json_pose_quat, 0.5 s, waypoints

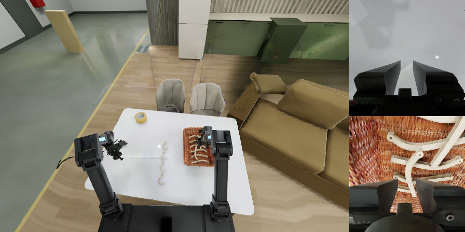R 489 -260 65, 39 2 -92, -7 100 0, 29. L 335 376 119, -1 1 -100, 62 78 0, 21. Camera -90 -53 1052, 66 2 -75, 1 -100 -1
{"right": {"position": [0.489, -0.260, 0.065], "rotation": [0.202, -0.033, 0.979, 0.005], "gripper": 0.029}, "left": {"position": [0.335, 0.376, 0.119], "rotation": [0.009, -0.328, -0.944, -0.004], "gripper": 0.021}}

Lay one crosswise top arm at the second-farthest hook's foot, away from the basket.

{"right": {"position": [0.492, -0.257, 0.036], "rotation": [0.196, -0.035, 0.980, 0.006], "gripper": 0.028}, "left": {"position": [0.335, 0.375, 0.119], "rotation": [0.008, -0.329, -0.944, 0.000], "gripper": 0.022}}
